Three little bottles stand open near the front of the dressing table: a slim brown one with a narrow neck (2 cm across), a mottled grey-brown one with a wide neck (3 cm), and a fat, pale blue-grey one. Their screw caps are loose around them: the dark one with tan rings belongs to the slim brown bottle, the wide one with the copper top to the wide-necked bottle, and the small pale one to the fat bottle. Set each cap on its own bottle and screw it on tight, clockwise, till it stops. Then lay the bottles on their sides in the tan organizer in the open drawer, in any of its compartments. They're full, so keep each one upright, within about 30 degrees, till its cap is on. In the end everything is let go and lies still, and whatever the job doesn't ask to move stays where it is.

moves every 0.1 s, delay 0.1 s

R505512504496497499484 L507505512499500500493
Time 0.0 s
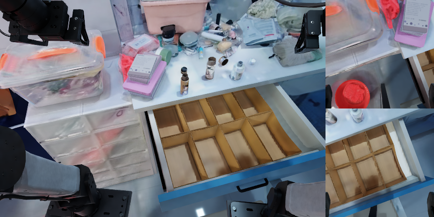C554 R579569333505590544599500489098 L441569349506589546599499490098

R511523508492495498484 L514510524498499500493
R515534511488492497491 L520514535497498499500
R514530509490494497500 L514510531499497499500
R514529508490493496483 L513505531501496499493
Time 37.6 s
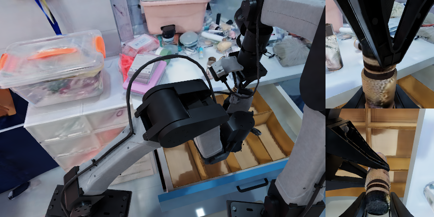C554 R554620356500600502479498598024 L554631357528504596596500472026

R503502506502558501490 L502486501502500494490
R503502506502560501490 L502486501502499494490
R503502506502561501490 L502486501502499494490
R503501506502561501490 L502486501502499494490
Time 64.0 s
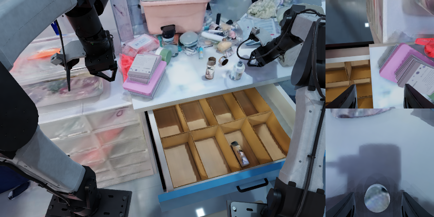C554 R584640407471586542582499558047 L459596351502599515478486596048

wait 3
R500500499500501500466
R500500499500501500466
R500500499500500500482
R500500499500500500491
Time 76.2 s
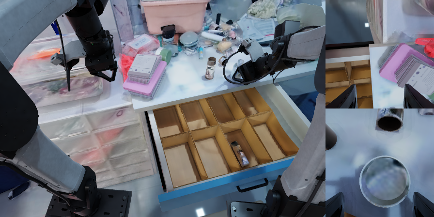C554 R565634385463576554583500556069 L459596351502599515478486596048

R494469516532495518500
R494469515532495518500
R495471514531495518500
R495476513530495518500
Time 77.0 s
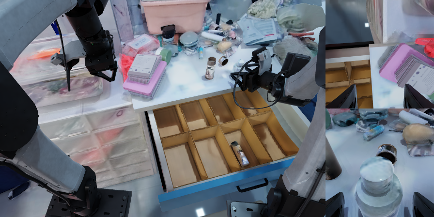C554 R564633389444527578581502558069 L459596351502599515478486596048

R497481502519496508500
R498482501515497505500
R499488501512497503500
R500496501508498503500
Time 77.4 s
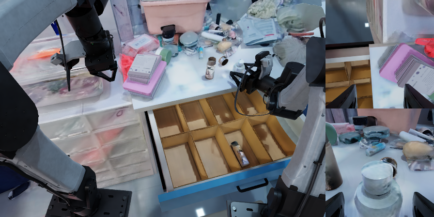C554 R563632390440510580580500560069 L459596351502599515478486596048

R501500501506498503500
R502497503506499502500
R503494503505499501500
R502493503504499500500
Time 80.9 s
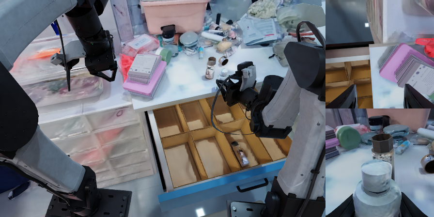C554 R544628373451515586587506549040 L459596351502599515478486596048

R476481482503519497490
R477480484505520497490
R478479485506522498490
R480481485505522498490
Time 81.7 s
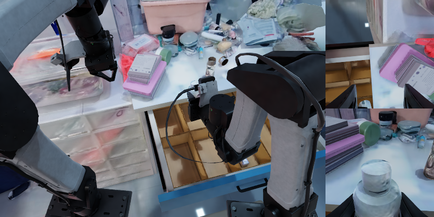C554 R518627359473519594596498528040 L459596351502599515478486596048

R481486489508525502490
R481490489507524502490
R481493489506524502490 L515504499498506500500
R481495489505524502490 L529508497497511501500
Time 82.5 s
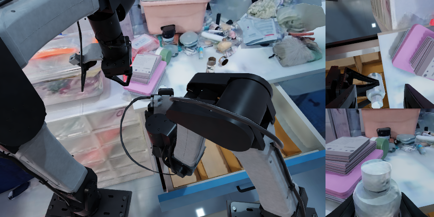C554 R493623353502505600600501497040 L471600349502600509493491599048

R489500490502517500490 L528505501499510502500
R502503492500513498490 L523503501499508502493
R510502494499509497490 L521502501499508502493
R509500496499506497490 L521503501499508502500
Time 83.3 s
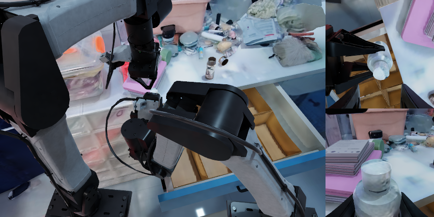C554 R488623351517503599599503483040 L486604348501600505511495599042

R503498497 L511502498499505502500
R503498497 L511502499499505502500
R503499497 L510502499499505502500
R503498497 L507501499499504502500
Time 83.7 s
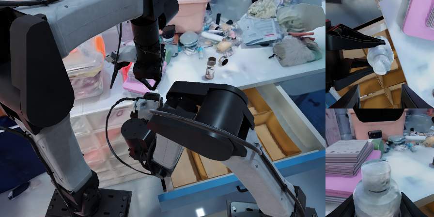C554 R488623351517502598598503483040 L489605348500600504514496599042

R502499497 L505500499499503502500
R501499497 L503499499499503502500
R501499497 L502500499499503501500
R501499497 L502500499499503501500
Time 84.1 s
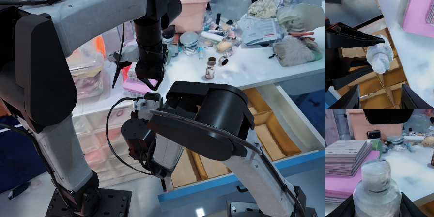C554 R489623351518502598598503482040 L490605348500600504515496599042

R501499497 L502500499
R501499497 L502500499
R501499497 L502500499
R500499497 L502500499
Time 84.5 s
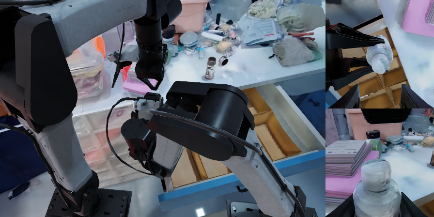C554 R489623351519502598598503481040 L490605348500600504516496599042

R500499498 L502500499
L502500499
L502500499
hold
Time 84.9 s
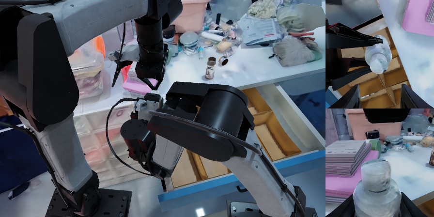C554 R489623350519502598598503481040 L490605348500600503517497598042

hold
hold
hold
L499509500499499501500
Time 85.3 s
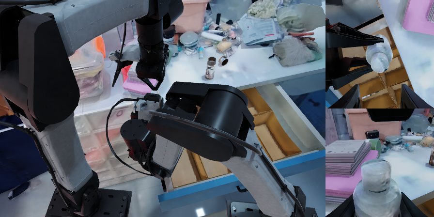C554 R489623350519502598598502481040 L490605348500600503518497598042

L498516501498498501500
L497520501497498501500
L496522501497497501500
L497519502498497500500
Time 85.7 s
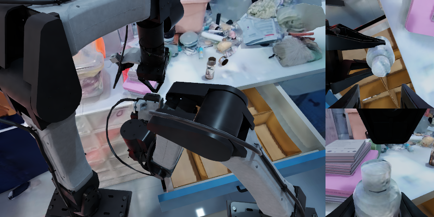C554 R489623350519502598598502481040 L490608347498600501518499598042

L498516502
L498515502
L498515501
L498515501
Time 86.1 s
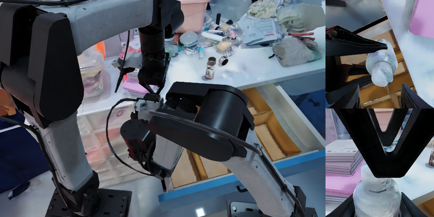C554 R489623350519502598598502481040 L490612347498600500518500598042

L498513502
L498510502
L498508502
L498507501
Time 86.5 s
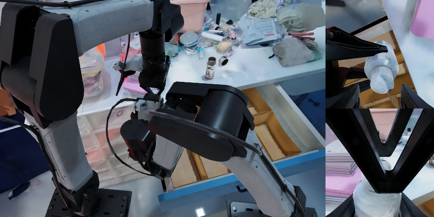C554 R489623350519502598598502481040 L490614348498600500518500598042

L497506500
L497506500
L497506500
L497506499
L497506499
L497506499
L497506500
L497506500
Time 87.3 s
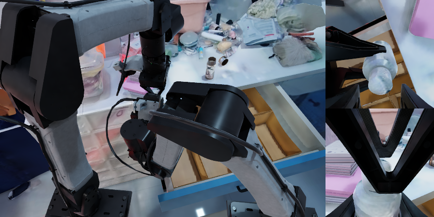C554 R489623350519502598598502481040 L490614348498600501518500598042

L497505500
L498504500
L498504500
L498504499
L498504500
L498504500
L498503500
L498503500
L498503500
L498503500
L498503500
L498503499
L500502499
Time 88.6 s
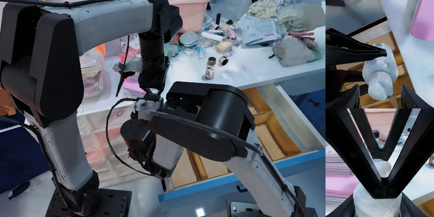C554 R489623350519502598598502481040 L490615348498600500517500599042

hold
hold
hold
L501500500500500500469
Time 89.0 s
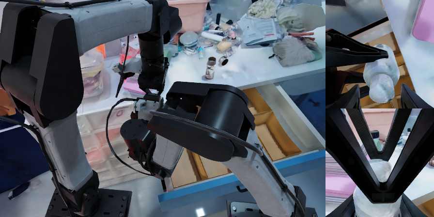C554 R489623350519502598598502481040 L489616348498600500516501599042

L500500500500500500469
L500500500500500500484
L500500499500500500490
L500500499499500500490
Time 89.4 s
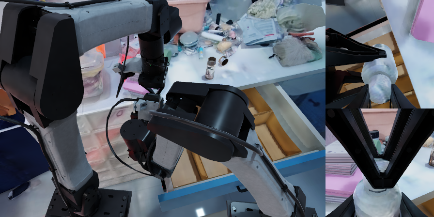C554 R489623350519502598598502481040 L490616348498600500516500599022

L500500499499500500490
R500497500501500501490 L500501499
R500494500501500503490 L500503500500502500490
R500491500502500504490 L500505500
R499488500503500506490 L500506501500503500490
R499487501503500506490 L499506501500503500490
R498487501503500507490 L499505501500510501490
R498487501503500507490 L499505501500516501490
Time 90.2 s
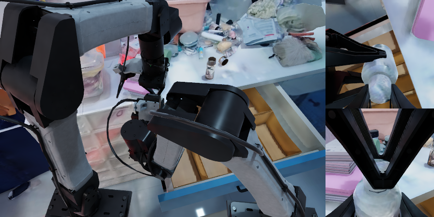C554 R490623350519503598598500481040 L490616348499600500517501599022

R498486501503500507490 L498504501500532501490
R498486501504500507490 L498504502500545501490
R498486501504500507490 L498504502500555501490
R497486501504500508490 L499504502500560501490
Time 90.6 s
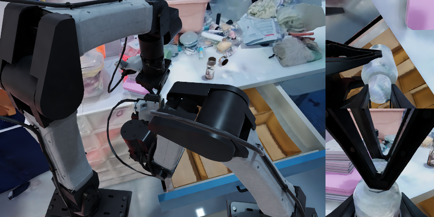C554 R490624350519503598598499481040 L490616348499600499543501590022

R497486501504500508490 L499504502500562501490
R497487501503500507490 L499504502500563501490
R497488501503500507490 L499504503500564501490
R498489501503500506490 L499504503500564501490
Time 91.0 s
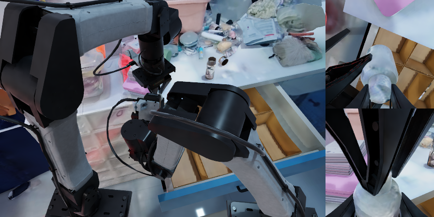C554 R490623350519502598598501480040 L490617347499600499585501553022

R497490501503499506490 L499504503500565500490
R497490501503499506490 L499504503500565500490
R497489501503499506490 L500503503501565500490
R497489501503499507490 L500503504501565500490
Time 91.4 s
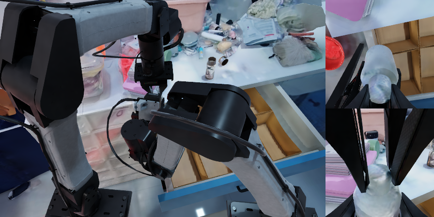C554 R490623350520502598598501480040 L489617347499600498600501496022

R497489502503499507490 L500503504501565500490
R496489502503499506490 L500503504501566500490
R495489502503499505490 L498503504501568501490
R494489502503498505490 L497503503501570502490
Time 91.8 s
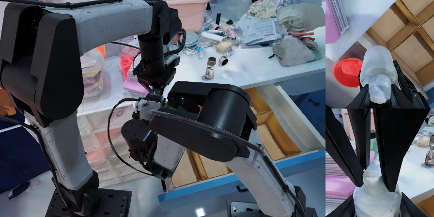C554 R491623349521502598598502479040 L490617348501600498583498444022

R494489502503498506490 L497503503501570502490
R500500500500500500490 L500500500500500500490
R500500500500500500490 L500500500500500500490
L499500500500495500490
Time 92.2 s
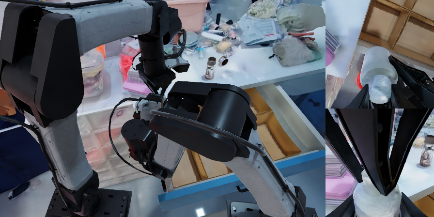C554 R492623349524502597597501476040 L491617348503600498561497421022

hold
hold
L500500500500492500490
L500500500500483500490
L500500500500484500514
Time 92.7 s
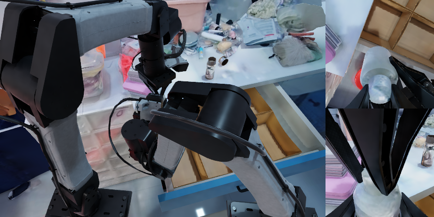C554 R492623349523502597597501477040 L491617348502600498564497423022

L500500500500488500510
L500500500500493500507
L501499501500496500500
hold
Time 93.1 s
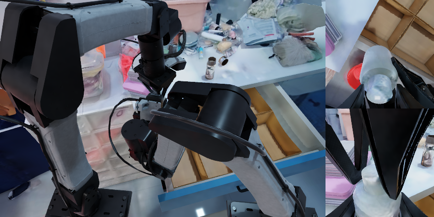C554 R492623349523502597597501477040 L490617347502600498572497431032

L501499501
hold
L501500501
L501501501
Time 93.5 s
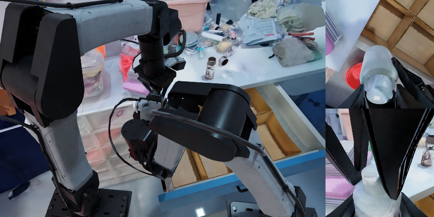C554 R492623349523502597597500477040 L490617347502600497573497432032

L501501501501499500500
L501501501501498500500
L501501501501498500479
L501501501501499500479
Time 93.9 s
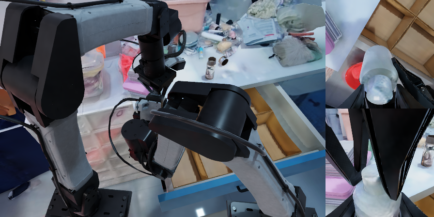C554 R492623349523502597597500477040 L490617347502600497574497433027

L501501501501499500489
L501501501501499500490
L501501501501500500490
L501501501501500500490
R500497500501500502490 L501502502501506499490
R499494500502500503490 L501504503501512499490
R499492500502500504490 L501505503501515499490
R499492500502500504490 L501505503502531499490
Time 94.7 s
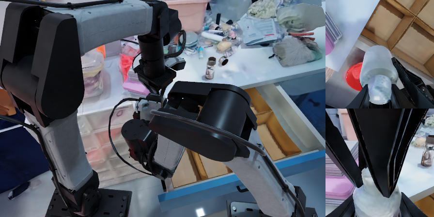C554 R492623349523502597597500477040 L490617347502600497572497431022

R499492500502500504490 L501505503502544499490
R499492500502500504490 L501505503502555499490
R500500500500500500490 L500500500500500500490
R500500500500500500490 L500500500500500500490
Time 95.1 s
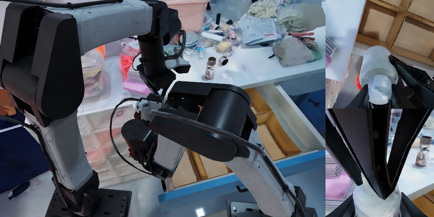C554 R493623349527502596596498473040 L492617347505600496555494417022

L500500500500496500490
hold
hold
L501500500500500500518
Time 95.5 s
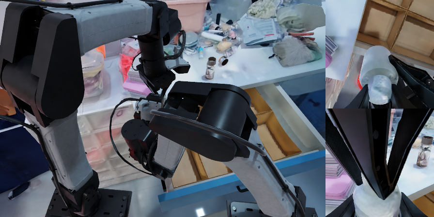C554 R493623349526502597597498474040 L491617347504600496556495417022

L501500500500501500518
L501500500500501500513
hold
hold
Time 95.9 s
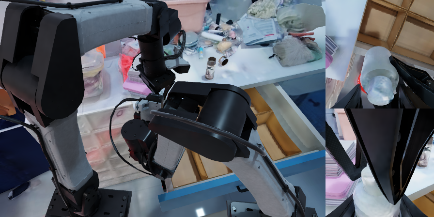C554 R493623349526502597597499474040 L491617347504600497556495418039

hold
L499485500500500500500
L497470501
L496457502500499500500
L496464502
R507504496494498500490 L483469499501492500500
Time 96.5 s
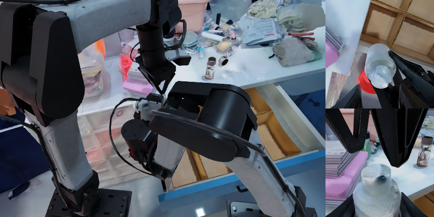C554 R493622349526502597597499474040 L492609349505600498557495418039

R513509492487497500490 L472473497501486501500
R514510491486496499490 L473473499502485500500
R516519490481495498490 L470468502507481499505
R521534486475494495490 L468466503509479498505
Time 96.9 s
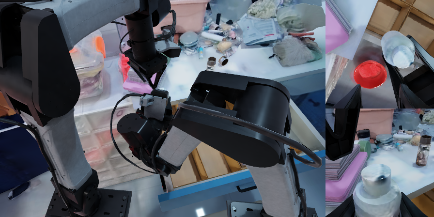C554 R495619347523509597597503477040 L485605349503600496566494425040

R527541483471493493490 L462470504510476498505
R531538481470493493490 L459475504510474499500
R533537481469494494490 L459485502509474499500
R532536479469493494490 L461490503508474500500
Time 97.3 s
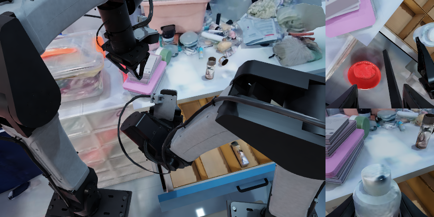C554 R500624343515531594599498484040 L473598350505600504582498442045

R531535479469493494490 L461496505509473499500
R530534477469493494490 L461498508511473499500
R529533477469492494490 L474497507509464498500
R529533475469492494490 L487493508508456496500
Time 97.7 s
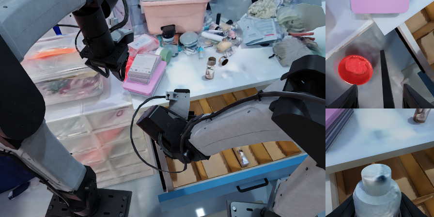C554 R508629339510554584600495492040 L460599349503600507595499468045

R530532474469491494490 L497491509507449494500
R529531473468490494490 L499492506505444493500
R528530473468490494490 L500492504504441492500
R528529472468489494490 L500492503504439492500
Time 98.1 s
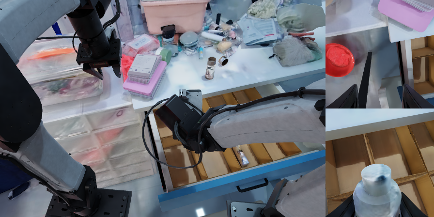C554 R516634335505574568600494498040 L459599350503600509599496514045

R527529470468489495490 L501492503504439492500
R526527469468488495490 L501492503504438492500
R525525469468488496490 L500492502504438492500
R524523469469488497490 L499492502503438492500
